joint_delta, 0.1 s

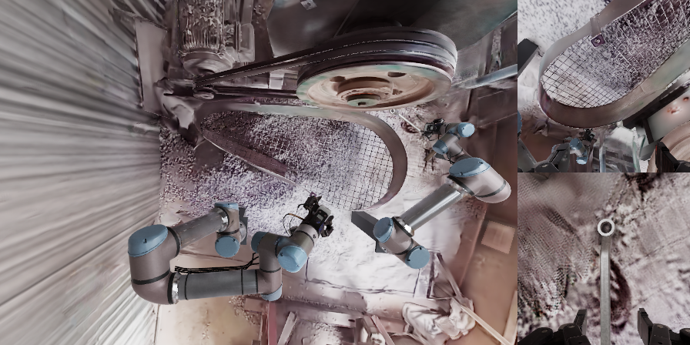R joints 51 -16 75 -155 -84 -96, 674 -782 198, 14 3 -99, -85 52 -11, 56. L joints 5 -117 122 -131 -72 -22, 256 43 872, 37 -53 -77, 82 57 0, 87. Camera 459 299 1734, -10 2 -100, 5 -100 -2

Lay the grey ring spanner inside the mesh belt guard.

R536593329637500526501 L500500500500500500501
